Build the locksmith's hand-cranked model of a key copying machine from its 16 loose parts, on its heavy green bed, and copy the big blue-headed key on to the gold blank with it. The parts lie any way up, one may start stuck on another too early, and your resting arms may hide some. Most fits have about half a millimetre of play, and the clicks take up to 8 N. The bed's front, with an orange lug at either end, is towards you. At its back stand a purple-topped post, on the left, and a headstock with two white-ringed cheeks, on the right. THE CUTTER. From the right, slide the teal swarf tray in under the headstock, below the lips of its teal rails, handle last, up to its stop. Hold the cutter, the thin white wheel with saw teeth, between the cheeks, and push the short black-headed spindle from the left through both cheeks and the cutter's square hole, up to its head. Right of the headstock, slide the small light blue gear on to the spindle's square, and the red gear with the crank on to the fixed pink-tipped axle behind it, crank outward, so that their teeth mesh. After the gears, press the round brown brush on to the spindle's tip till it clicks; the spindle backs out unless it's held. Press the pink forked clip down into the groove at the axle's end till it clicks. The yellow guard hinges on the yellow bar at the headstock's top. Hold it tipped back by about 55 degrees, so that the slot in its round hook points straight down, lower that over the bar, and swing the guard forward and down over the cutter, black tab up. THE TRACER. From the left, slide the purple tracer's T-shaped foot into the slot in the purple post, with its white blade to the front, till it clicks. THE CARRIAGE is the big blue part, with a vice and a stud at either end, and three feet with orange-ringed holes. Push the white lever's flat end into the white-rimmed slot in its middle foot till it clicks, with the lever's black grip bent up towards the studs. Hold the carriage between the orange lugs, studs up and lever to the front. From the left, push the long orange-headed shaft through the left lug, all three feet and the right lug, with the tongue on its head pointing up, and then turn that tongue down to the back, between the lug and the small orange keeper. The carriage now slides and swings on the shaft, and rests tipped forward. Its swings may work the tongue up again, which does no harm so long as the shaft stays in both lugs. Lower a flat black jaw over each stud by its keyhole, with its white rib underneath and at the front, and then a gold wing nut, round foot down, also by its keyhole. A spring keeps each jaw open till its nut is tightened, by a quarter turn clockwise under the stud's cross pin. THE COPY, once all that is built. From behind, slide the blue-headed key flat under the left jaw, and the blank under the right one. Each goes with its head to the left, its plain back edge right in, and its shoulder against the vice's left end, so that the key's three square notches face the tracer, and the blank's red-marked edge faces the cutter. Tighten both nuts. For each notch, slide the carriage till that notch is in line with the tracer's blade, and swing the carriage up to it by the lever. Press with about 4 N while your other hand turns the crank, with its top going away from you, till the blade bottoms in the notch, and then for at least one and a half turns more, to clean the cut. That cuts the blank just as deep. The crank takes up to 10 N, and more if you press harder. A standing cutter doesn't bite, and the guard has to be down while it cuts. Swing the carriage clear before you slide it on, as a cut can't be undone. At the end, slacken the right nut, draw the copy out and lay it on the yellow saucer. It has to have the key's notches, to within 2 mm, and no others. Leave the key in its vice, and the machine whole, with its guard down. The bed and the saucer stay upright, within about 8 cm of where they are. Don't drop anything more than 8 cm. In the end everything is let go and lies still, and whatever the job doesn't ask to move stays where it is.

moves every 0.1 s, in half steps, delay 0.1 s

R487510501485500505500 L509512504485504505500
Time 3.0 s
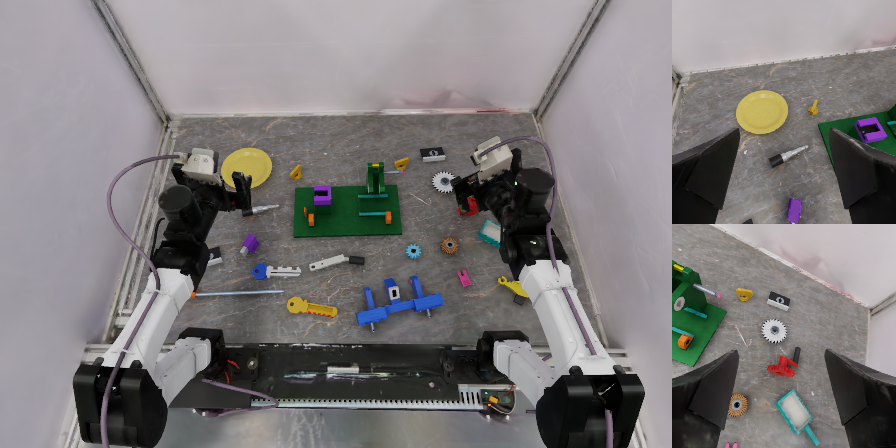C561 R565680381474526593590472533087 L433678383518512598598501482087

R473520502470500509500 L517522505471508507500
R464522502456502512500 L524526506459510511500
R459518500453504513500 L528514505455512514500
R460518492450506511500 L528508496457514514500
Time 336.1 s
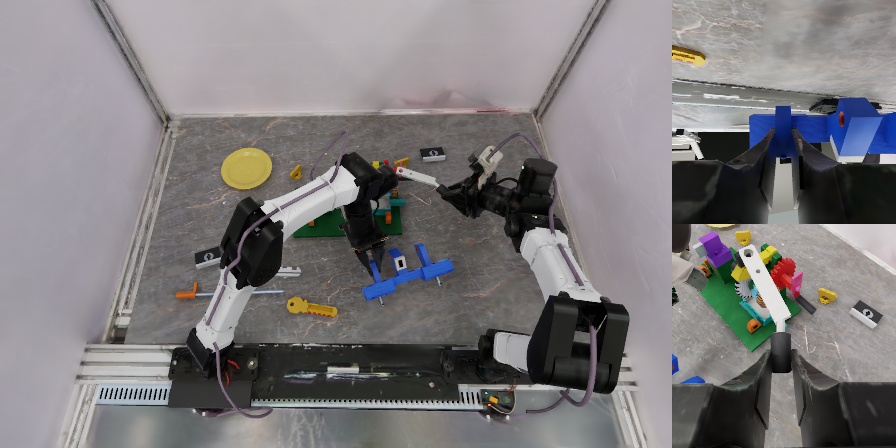C561 R552694380428528563566502575020 L511712340516591463594496533012

L491392561523464486490
L486390568523458486490
L486408553521464487490
L483410556521462487490
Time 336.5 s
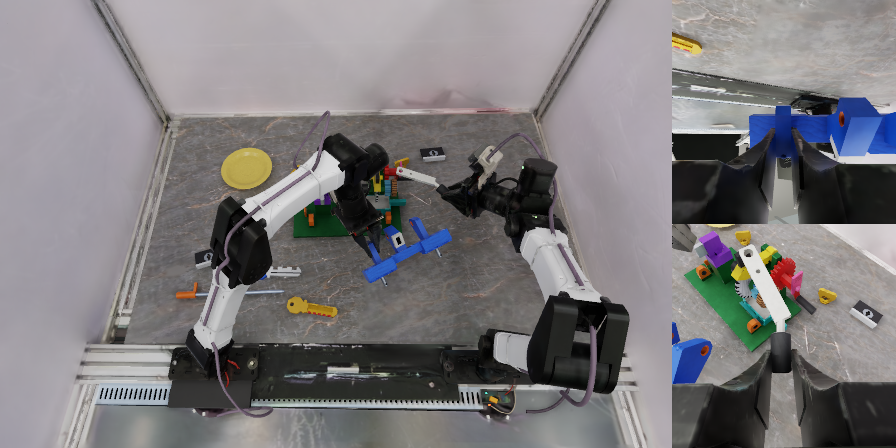C561 R552694380428528563566502575020 L510702348524593472588492547012

L481412559521458487490
L487422551520466489490
R499490502513496490490 L482412558521462485490
R498480504523492482490 L479404560524458484490
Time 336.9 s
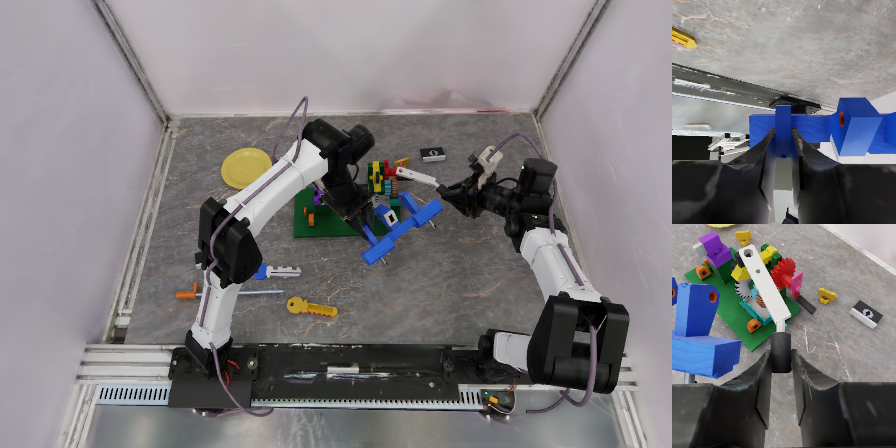C561 R552694380428528563566501575020 L507695355529594480579489561012

R498478504525492482490 L482414549521466485490
R498472506529490478490 L477404555525462482490
R499468508532488475490 L471400557525458482490
R497474507527490477490 L477412549524464484490
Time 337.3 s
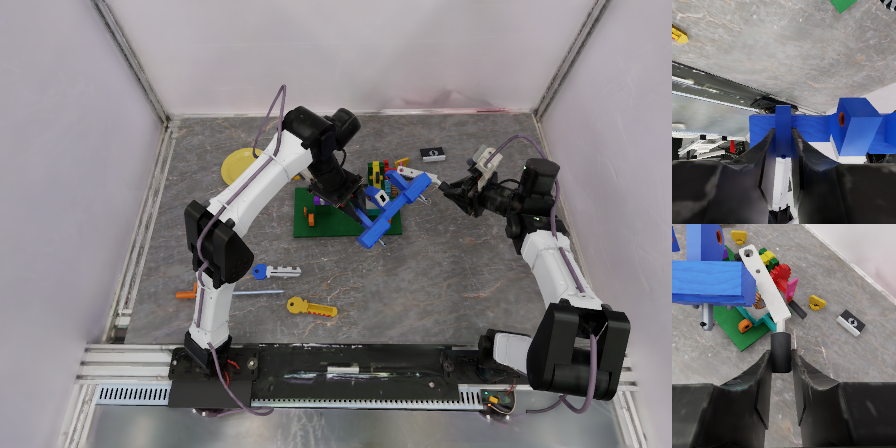C561 R553692380428527564563488576020 L503687360533594489567485572012

R498464510532490477490 L472406556527460483490
R497456512535488474490 L467400558528458481490
R495458511531490478490 L475412548525466482490
R493452510534490475490 L465418552528460481490
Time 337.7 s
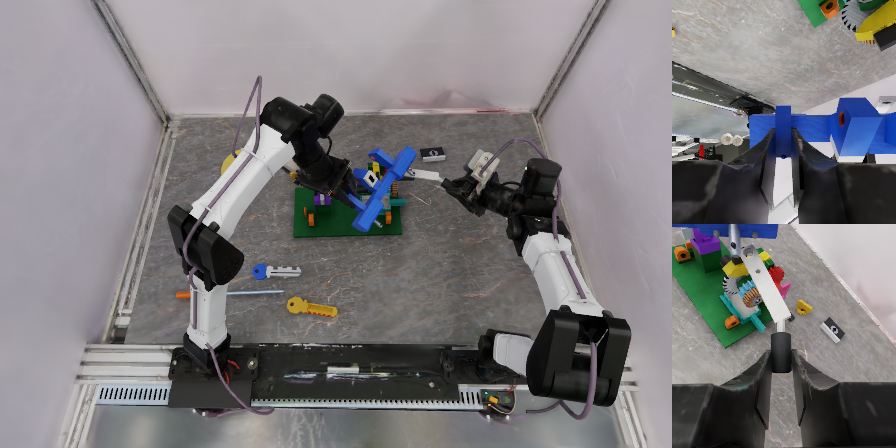C561 R554689380429527565558471576020 L498680366536593499553481582012

R494450508538488473490 L458426552528458481490
R494444508544488469490 L455454544524458484490
R493438510547486466490 L454480541521460485490
R492436508547488466490 L465500537521466487490
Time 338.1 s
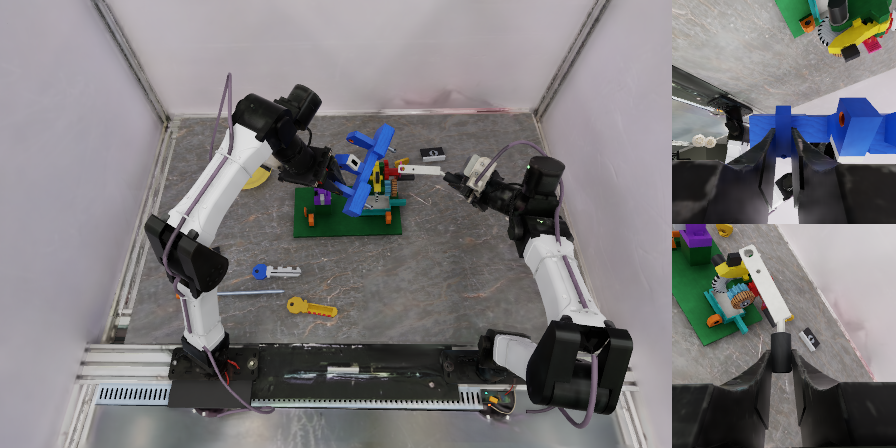C561 R554684381429524566550452572020 L490675369538592508537477590012

R492436508547488466490 L476508536520472489490
R493436506548488464490 L493492538523480488490
R491438505546488463490 L503474540525486487490
R482440506546490463490 L505464539527492488490
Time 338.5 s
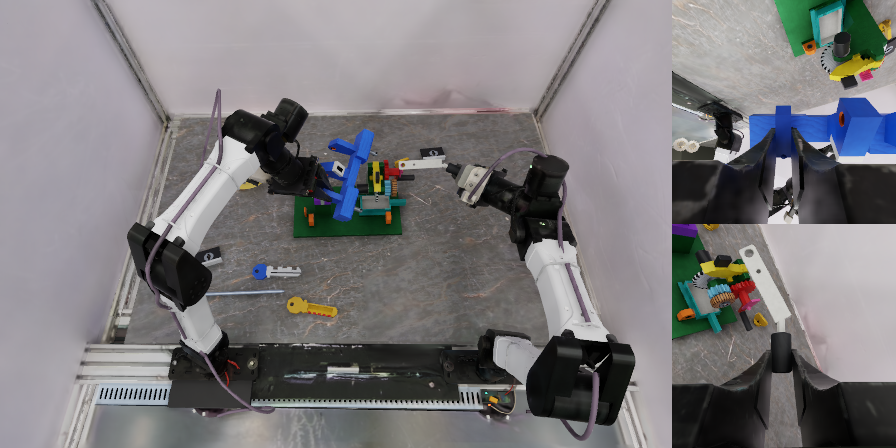C561 R554676381429521567537431562020 L485681369536593510527479594012

R476442505546490463490 L505464535527494488490
R468448504545492465490 L503466529524494489490
R463450506548494464490 L502466527524496490490
R456450505550494465490 L502468525521496492490
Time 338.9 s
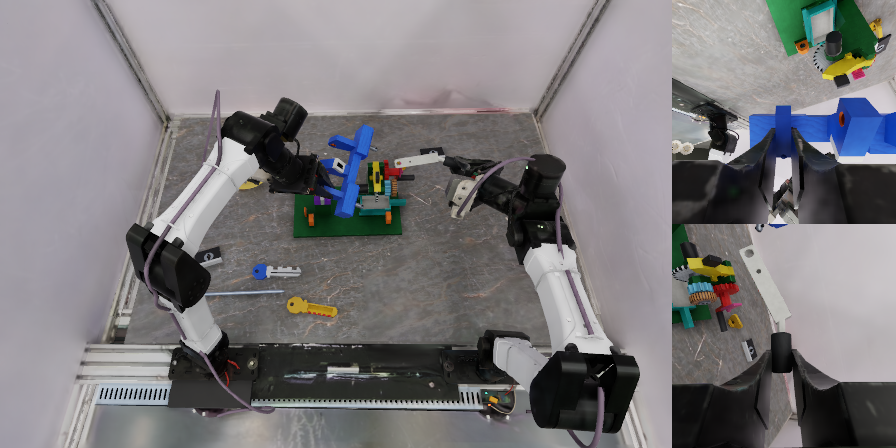C561 R550670381428520567521415548020 L485680370537592514525476594012

R453448504553496466490 L505474524517498492490
R454450502553498468490 L508488521511498494490
R452454499554500471490 L506498516506500496490
R452452495554500471490 L505502509
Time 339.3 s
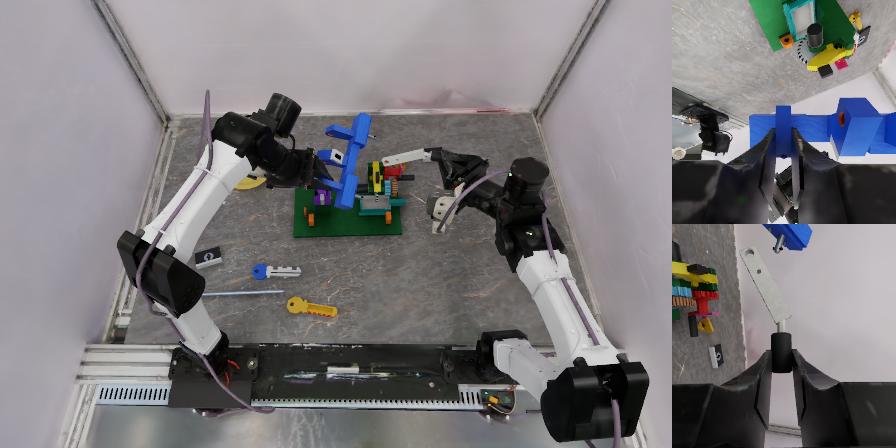C561 R542665380427517567504404529020 L485676373540589521522468592012

R454448491556502471490 L503504503
R454442485557502474490 L502504501
R456438481558504477490 L501504498
R458438476557504479490 L501504498
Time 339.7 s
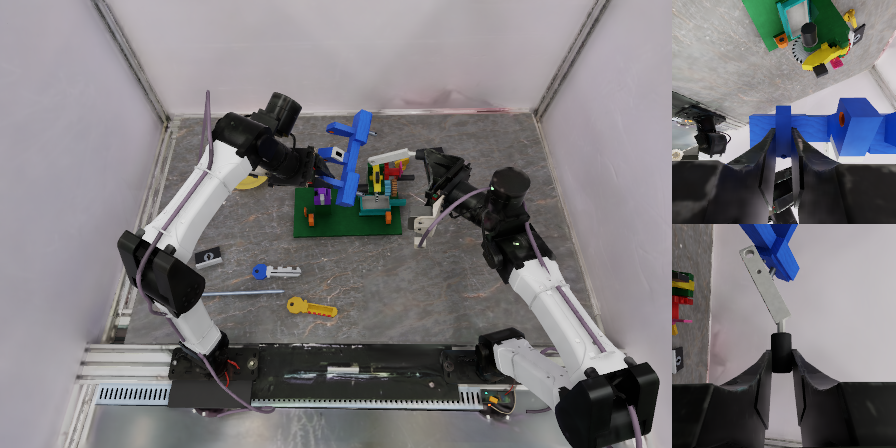C561 R533660377427512567490401507020 L486676374541588523522466591012

R463442475554506481490 L501504498
R473448482545506486490 L501504498
R474460489538508492490 L501504498
R476468496530508495490 L501504498
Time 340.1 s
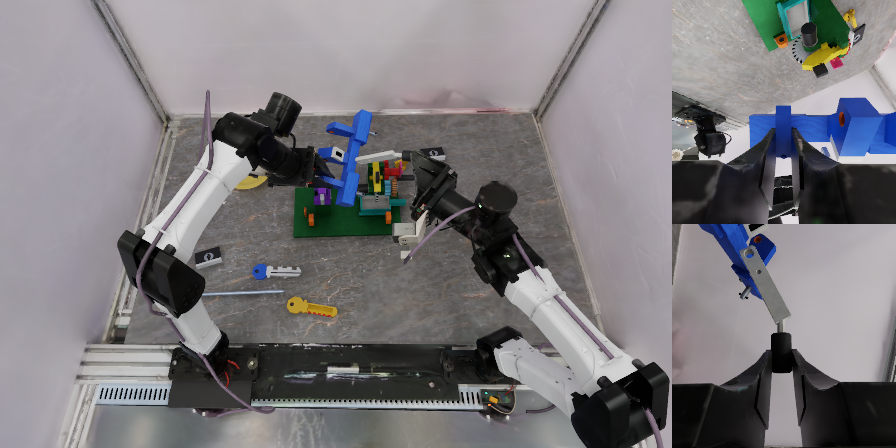C561 R527654372426505567481403485020 L486676374541588523522466591012

R475476498525506498490 L501504498
R480478500520504500490 L501504498
R485486509514506502490 L501504498
R484496513510504502490 L501504498
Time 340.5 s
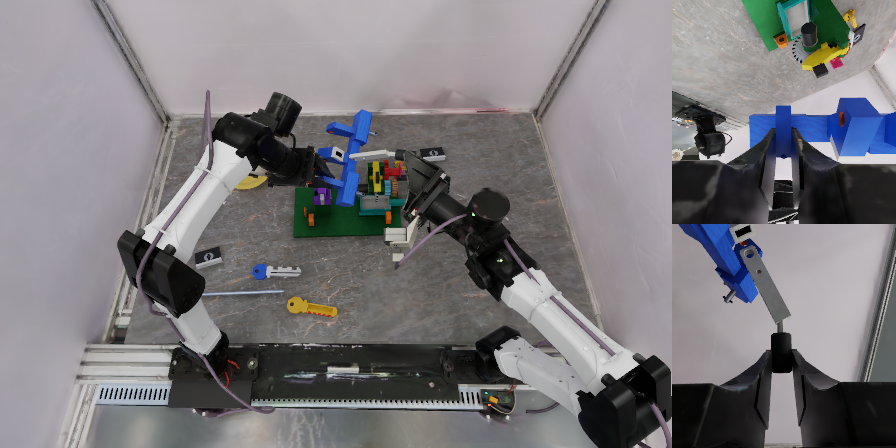C561 R523652370426500568478406476020 L486676374541588523522466591012

R481502514506504502490 L501504498
R481504514506502502490 L501504498
R482502512505502504490 L501504498
R487498510505502504490 L501504498
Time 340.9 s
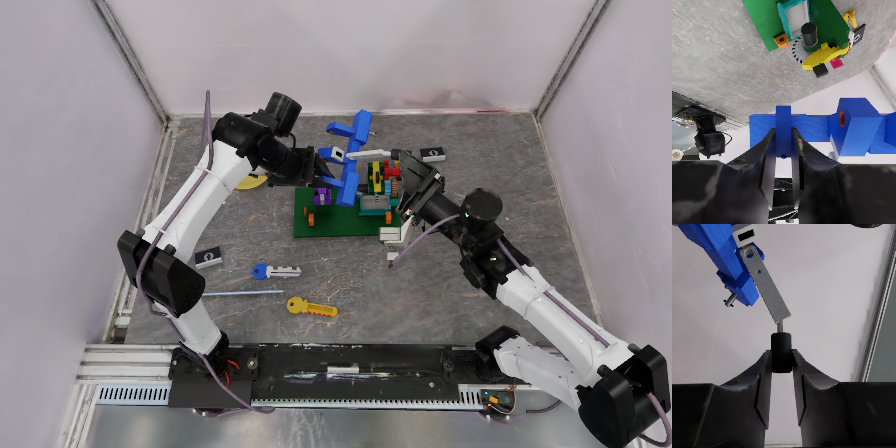C561 R521653372427500568477406475020 L486676374541588523522466591012

R491494507505502504490 L501504498
R494490504505502504490
R494490504505502504490
R492492503
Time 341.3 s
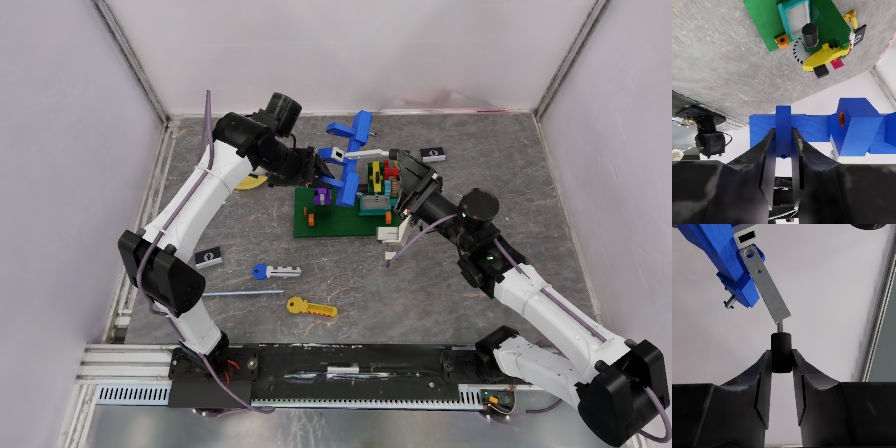C561 R521654372427499569477406475020 L486676374541589522522467592012

R492492503
R494494504
R498496504
hold
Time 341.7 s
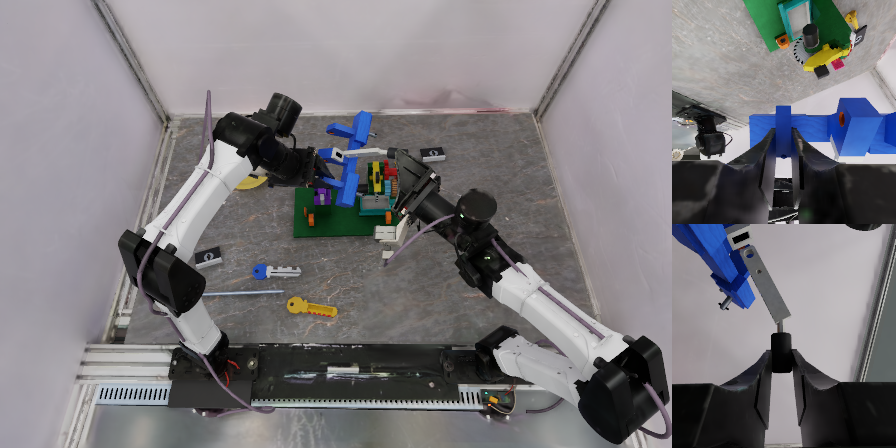C561 R520653372427498569478406473020 L486676374540589522522467592012

hold
hold
hold
hold
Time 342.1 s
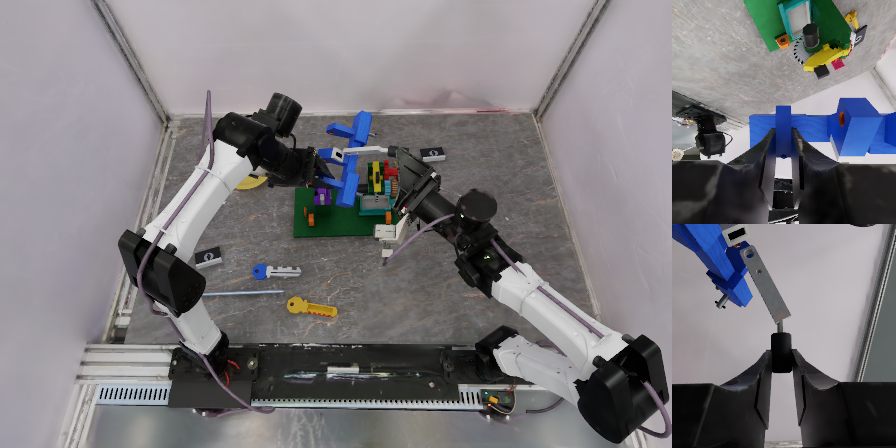C561 R520652373428496569478406473020 L486676374541589522522467592012

hold
R496506500499498497490
R495510502497496497490
R495510502497496497490
R496508500
R496504498
R496504498
R496504498
hold
R498504499
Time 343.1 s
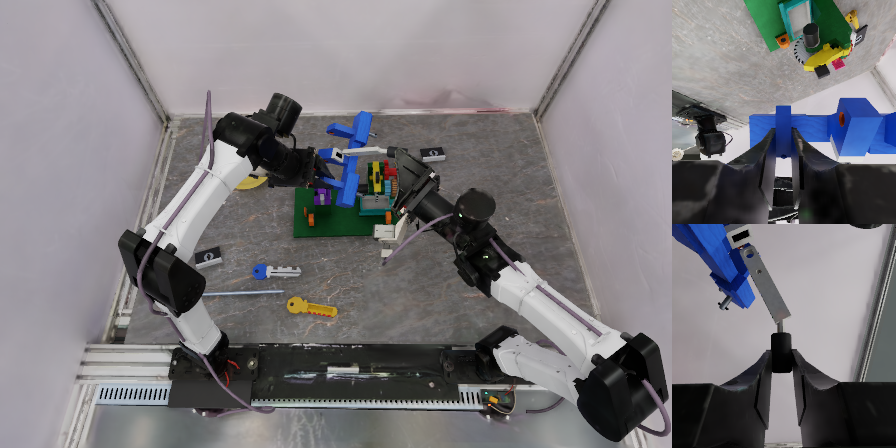C561 R520653373428497569478406473020 L486676374541589522522467592012

hold
hold
hold
hold
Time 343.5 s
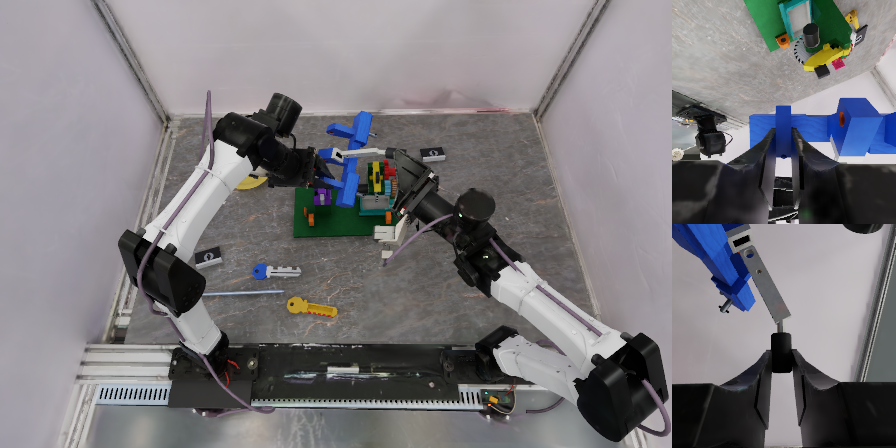C561 R519654372427498568478406473020 L486676374541589522522467592012

hold
hold
R502496501
R502496501
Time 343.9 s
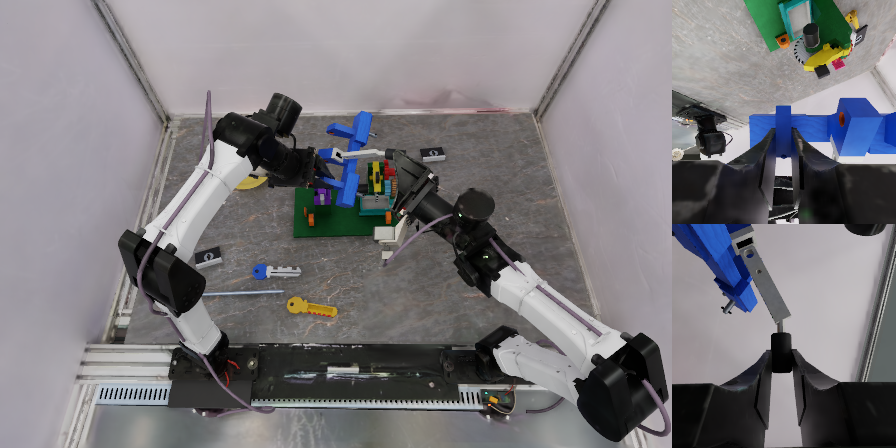C561 R519654372426499568477406474020 L486676374541589522522467592012

R502496501
R497498503
R491502505
R489502506501502503490
R490498502
R494490499505502504490
R497486497505502504490
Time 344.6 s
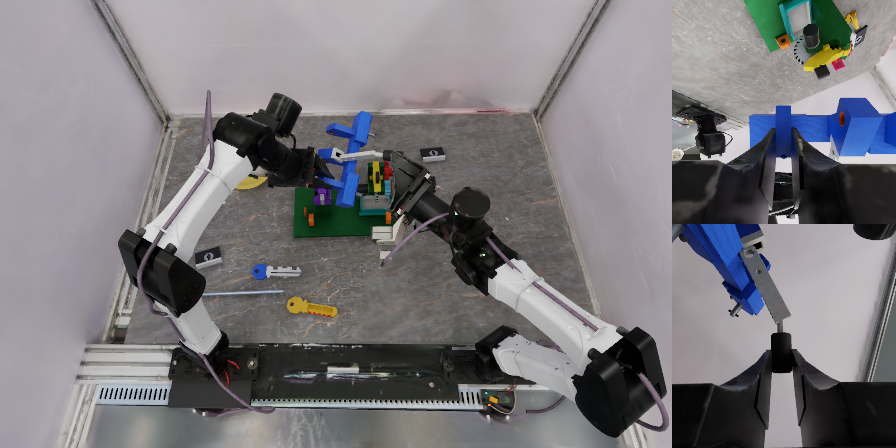C561 R518656374427501568476406476020 L486676374541589522522467592012

R499486497505502504490
R498488499505502504490
R498488499505502504490
R498488499505502504490
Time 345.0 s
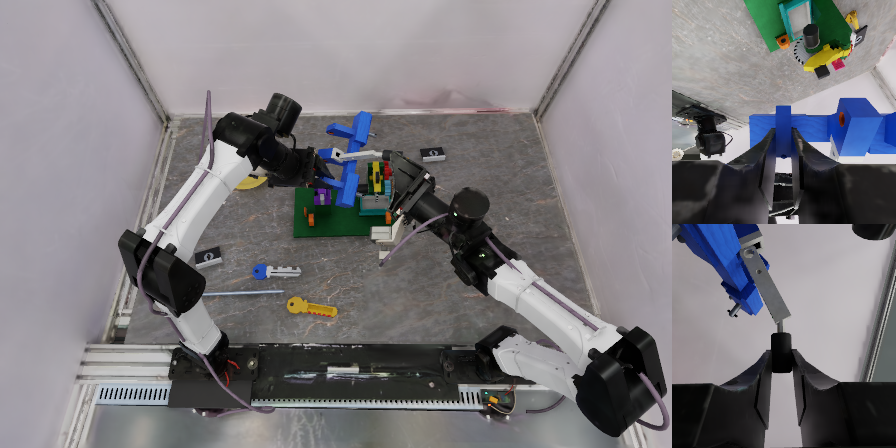C561 R518656373427500568477406475020 L486676374541589522522467592012

R500492500
R502496501
hold
hold
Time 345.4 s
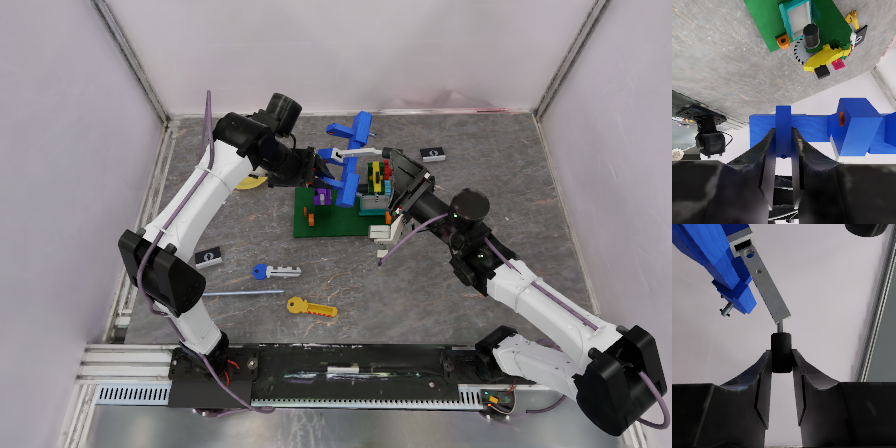C561 R518654373427497569478406473020 L486676374541589522522467592012

R500506500
R500506500
R500506500
R500506500
R500506500
R500506500
R500504500
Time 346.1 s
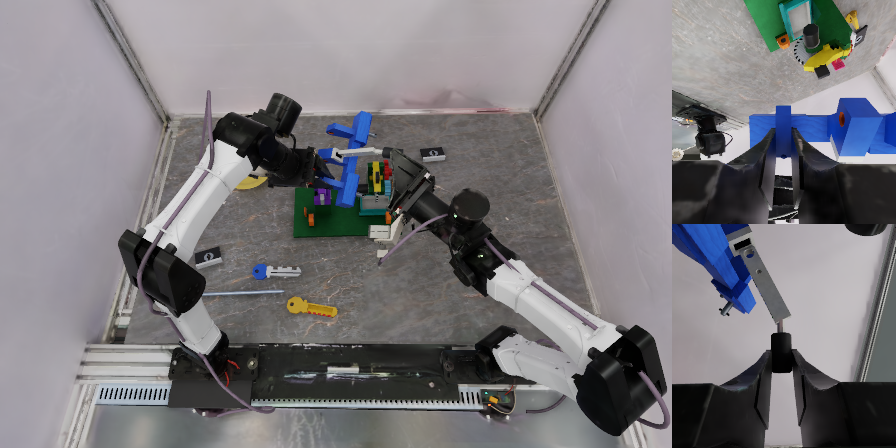C561 R518654373428497569478406473020 L486676374541589522522467592012

hold
hold
hold
R500502500
R499504502498498499490
R499504502
R499504502
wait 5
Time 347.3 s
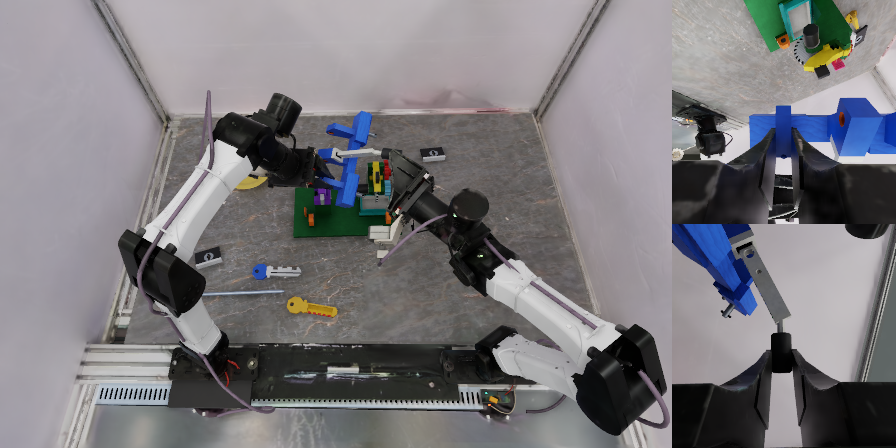C561 R517655373427498568478406473020 L486676374541589522522467592012

hold
hold
hold
hold
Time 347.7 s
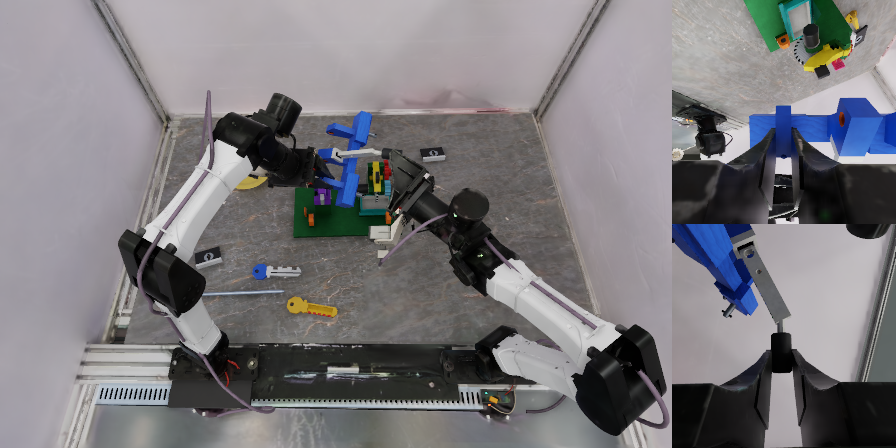C561 R517655373427498568478406473020 L486676374541589522522467592012

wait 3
R499498502
R497500501
R497500503
R497500503502498501490
R497500503
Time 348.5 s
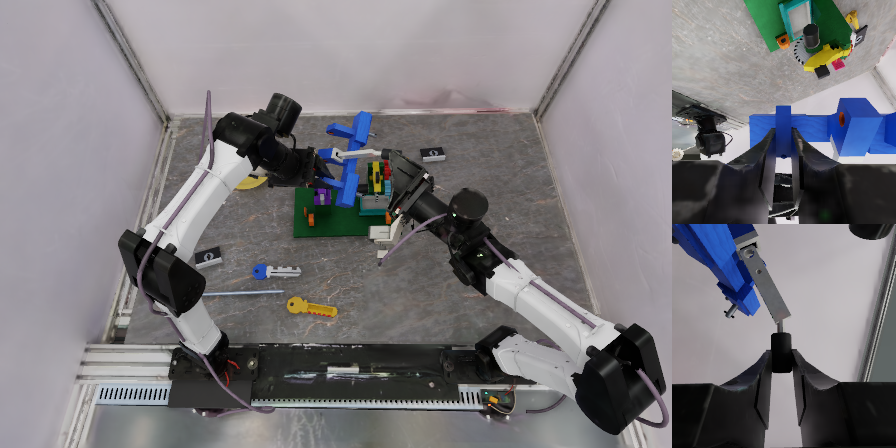C561 R517656374427499568477406474020 L486676374541589522522467592012

R495502502
R490504502
R488506503
R488506502
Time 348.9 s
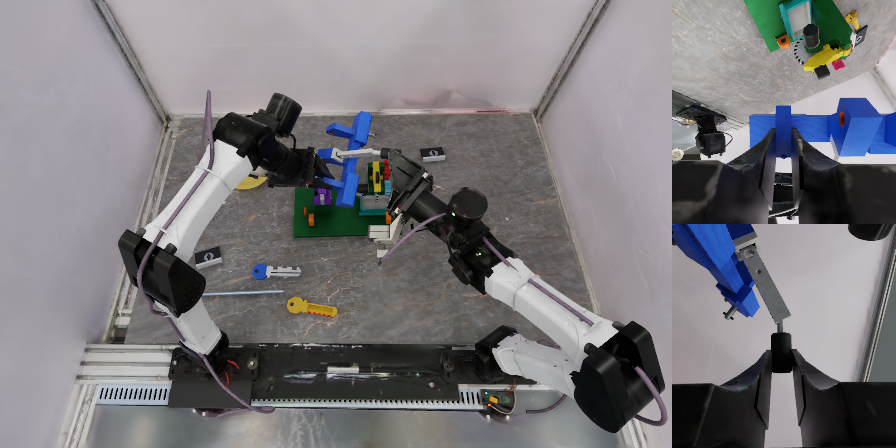C561 R517656374426498568478406473020 L486676374541589522522467592012

R489506500
R494504499
R496504500
R496504498
R496504498
R498504499
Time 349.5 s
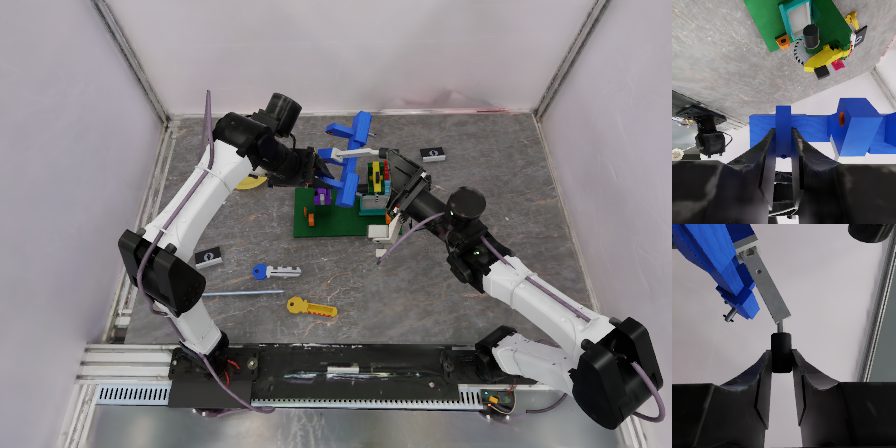C561 R516656374426498567478406473020 L486676374540589522522467592012

hold
hold
hold
hold
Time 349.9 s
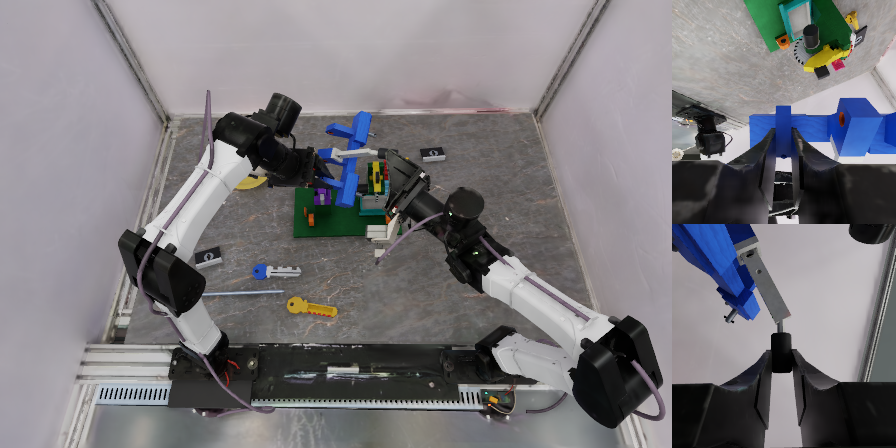C561 R516656375426498567478406473020 L486676374540589522522467592012

R492506503
R483510508
R475516513498498499490
R472518514
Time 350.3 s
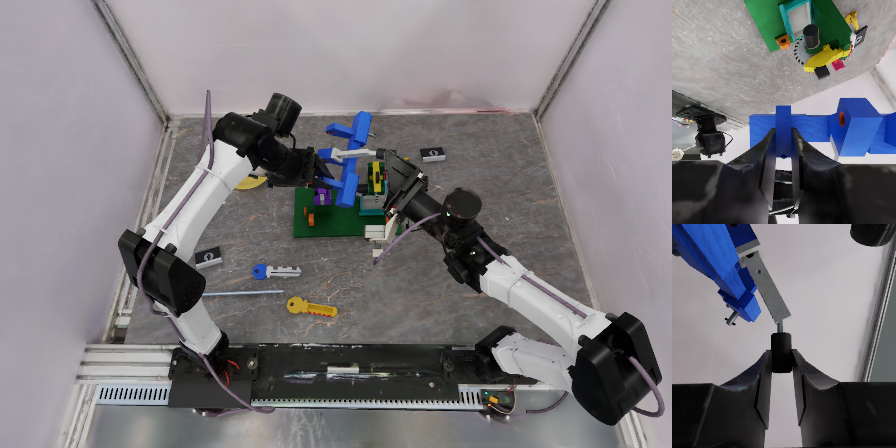C561 R514657375426498568478406473020 L486676374540589522522467592012

R472518514
R470518513
R475516513
R476516511 L504498500
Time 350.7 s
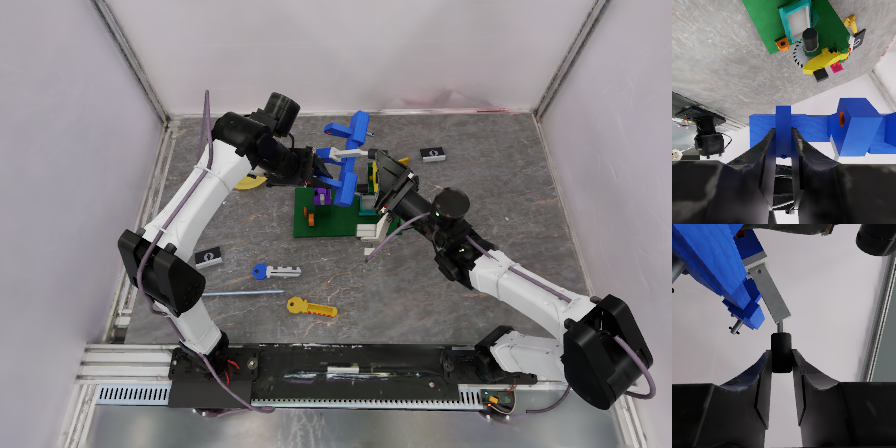C561 R511659377426497567479406472020 L484677374539589523521467592012

R476518510 L515494491
R478518510497496497490 L523490488
R478516510497496497490 L525486487
R481512509 L524484489
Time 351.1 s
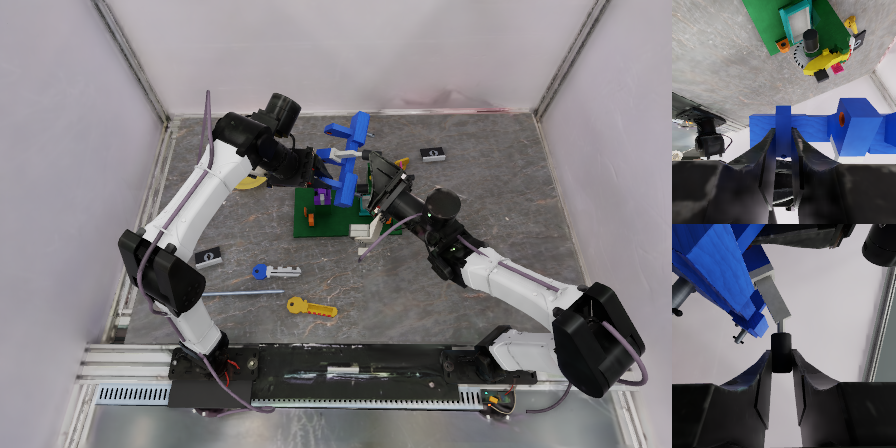C561 R508662378426497567479406473020 L485677374539589522521468592012

R484508506 L519482491
R485506505 L520482489
R486506503497498497490 L521482487501506498490
R486508503496496494490 L521484485501506498490
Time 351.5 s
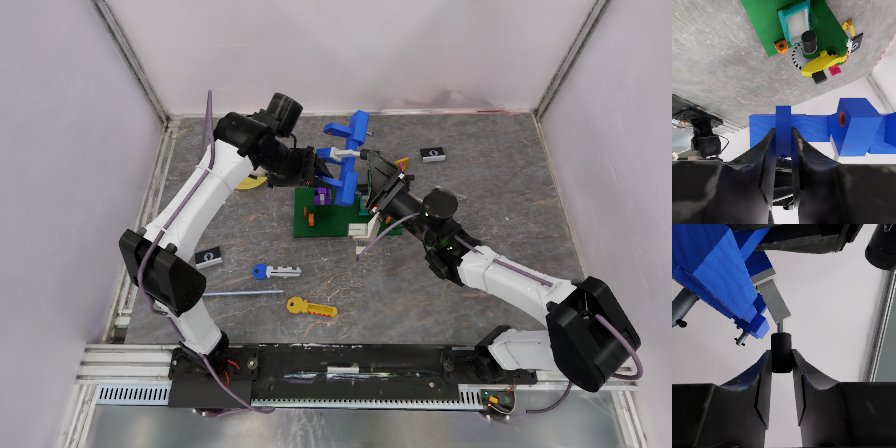C561 R507662379426496567480406472019 L485677374538589523520468593012

R493506501496496494490 L516486487502506496490
R496504500496496494490 L510490491500506496490
R498504499496496494490 L508492492500506496490
R503500497496496494490 L505494493500506496490
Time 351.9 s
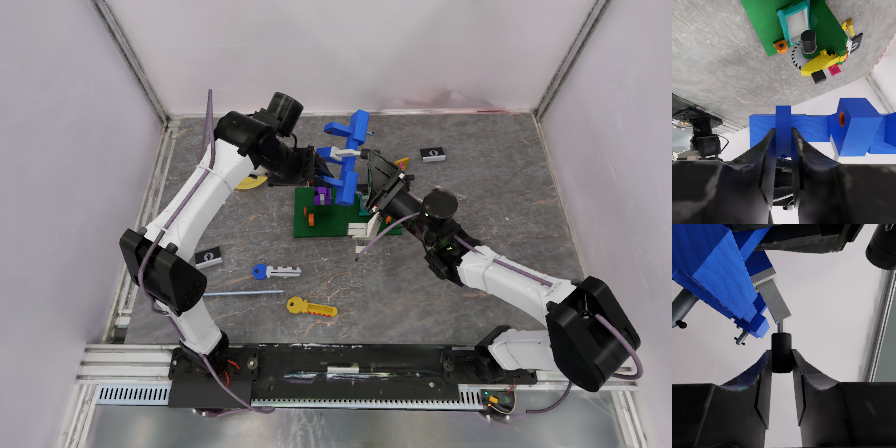C561 R508662379427496568480406472019 L485677375538590523520468593012

R506496496496496494490 L500498496500506496490
R505496493496496494490 L500498496500506496490
R502496494496496494490 L499498497502506496490
R502498496496496494490
R499498497497496497490
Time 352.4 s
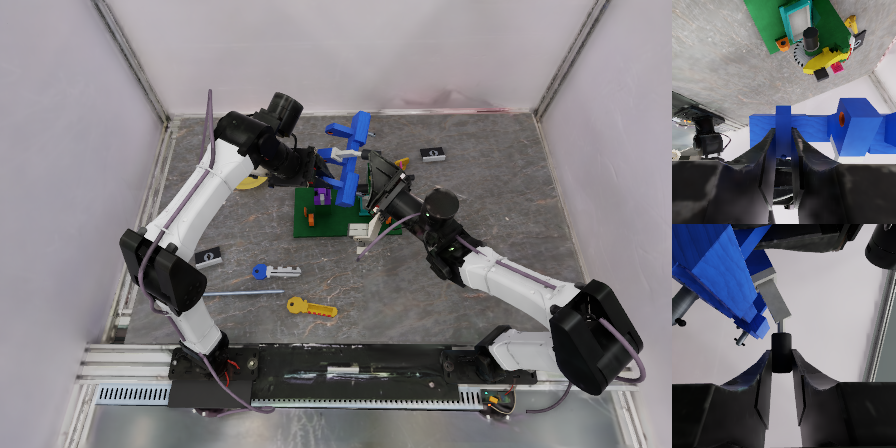C561 R508662379427497568479406473019 L486676374539589522521468592012

R499498497497496497490
R501498498497496497490
R499498497497496497490
hold
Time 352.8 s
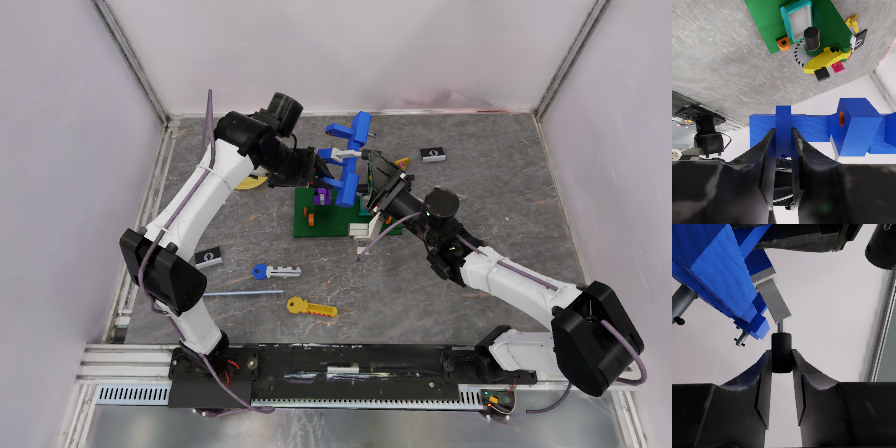C561 R508662379426498568478406474019 L486677374539589522521468592012

L497496501
R499498497 L497496501
R499496497 L497494501
R499496497 L497494501
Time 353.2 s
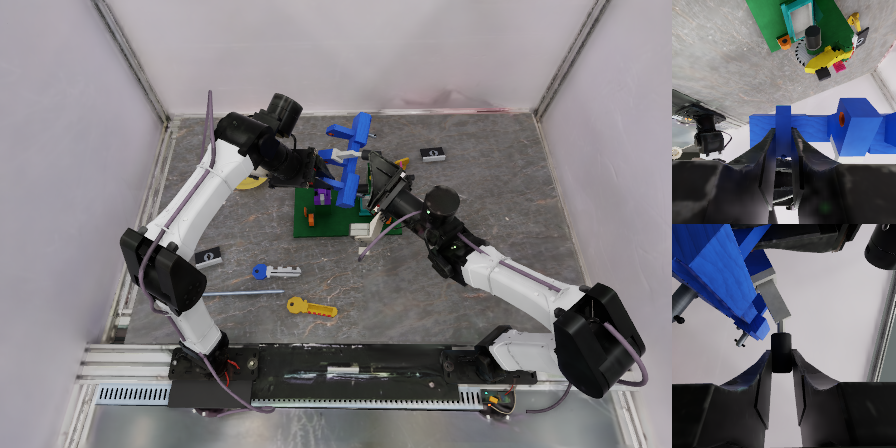C561 R508662379426500567477406475020 L486677374541589521521469593012

R499496497 L496494500
R499496497 L496494500
L498494499
L498496499
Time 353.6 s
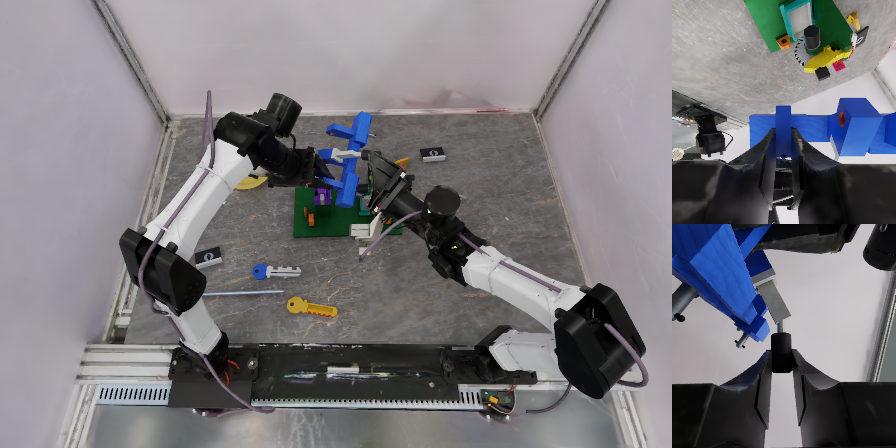C561 R508662378425500567477406474020 L486677374541589521522468592012

hold
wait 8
R501502503500502500517
R501502503500502500517
R503502503500502500516
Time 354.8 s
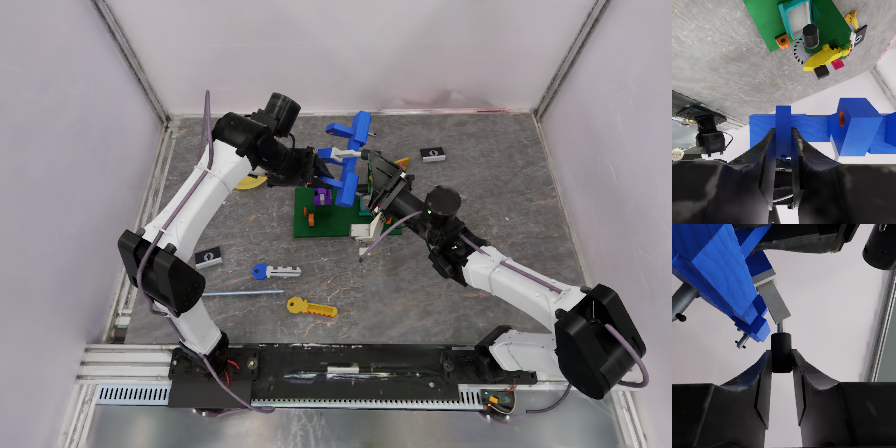C561 R508662378425499566478406474027 L485676374541588522522466592012

L499506502
L499510502495496502490
L499512502495496502490
L499512502495498502490
L499512502495498502490
L499510502495498502490
L500510500495498502490
L499510502495498502490
L499510502
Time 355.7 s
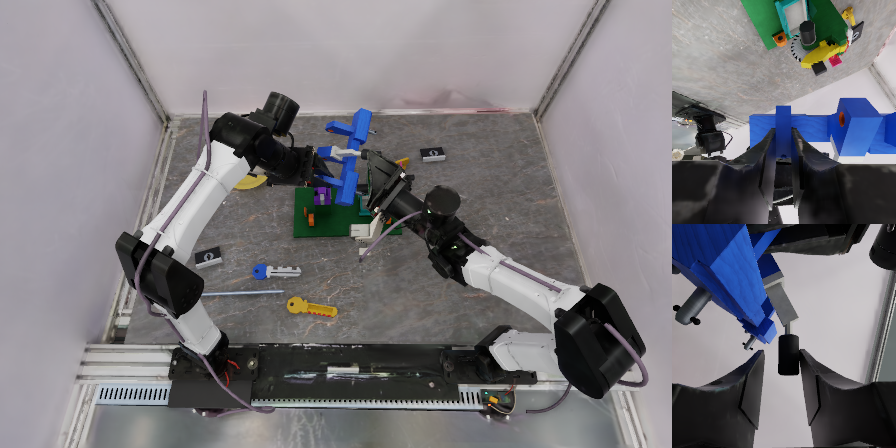C561 R508662378425499566478406474035 L485675374542588523522465591012

L500508500
hold
hold
L500496500
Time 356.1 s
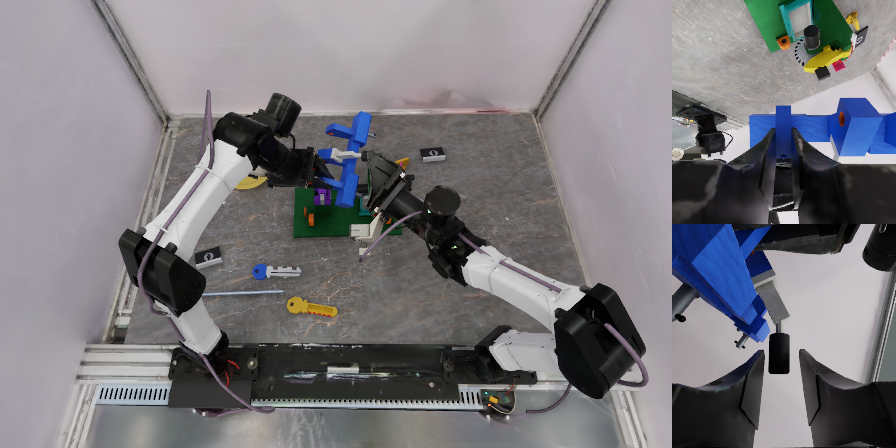C561 R508662378425499566478406474035 L485677374541589521522468592012

L499496502
L499496502
L499496502
L500496500
L500494500
L500496500
L500496500
R517502481498500499514 L480500502499508497490
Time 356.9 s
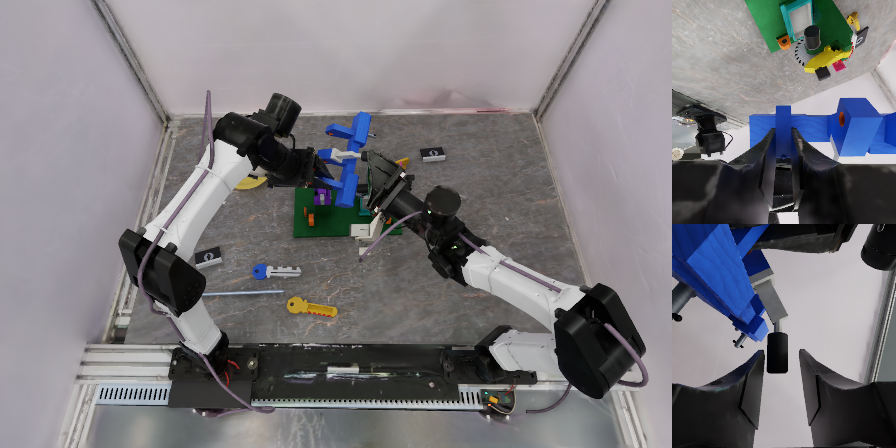C561 R508662378425499566478406473035 L485677374540589521522468592012

R535500465498500499514 L460506503497518497490
R547502455492500508510 L434508507495528491490
R556494454487504516500 L415508512495534487490
R541496470484504517500 L435508505495532487490
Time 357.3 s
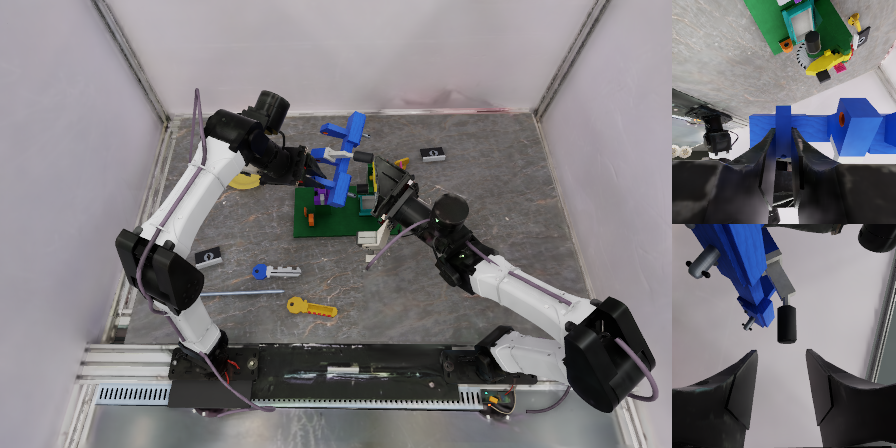C561 R512662374426498567479406474049 L479677375542589519526468591012

R522514483477502518500 L440502498497534481490
R510526496472502521500 L444492494499536476490
R506530501469502522500 L440484492502536470490
R506526501467504527500 L428484502507532464490
